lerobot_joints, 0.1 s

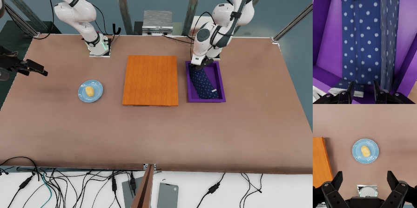R joints 4 -1 -6 -95 2 89 0, 532 -533 437, -10 5 -99, -4 -100 -4, 89. L joints -8 -16 -35 -165 -6 138 -60, 227 351 91, -10 22 -97, 37 -90 -24, 39. Camera 838 29 932, -32 -1 -95, -2 100 0
{"right_j1.pos": 3.9, "right_j2.pos": -0.7, "right_j3.pos": -6.2, "right_j4.pos": -95.1, "right_j5.pos": 2.1, "right_j6.pos": 89.4, "right_j7.pos": -0.2, "right_grip.pos": 100, "left_j1.pos": -8.0, "left_j2.pos": -15.6, "left_j3.pos": -35.5, "left_j4.pos": -164.7, "left_j5.pos": -6.3, "left_j6.pos": 137.8, "left_j7.pos": -60.3, "left_grip.pos": 44}

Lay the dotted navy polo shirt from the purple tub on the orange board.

{"right_j1.pos": 3.9, "right_j2.pos": -0.7, "right_j3.pos": -6.2, "right_j4.pos": -95.1, "right_j5.pos": 2.1, "right_j6.pos": 89.4, "right_j7.pos": -0.2, "right_grip.pos": 100, "left_j1.pos": -7.6, "left_j2.pos": -14.8, "left_j3.pos": -35.5, "left_j4.pos": -165.8, "left_j5.pos": -6.0, "left_j6.pos": 139.4, "left_j7.pos": -60.3, "left_grip.pos": 44}
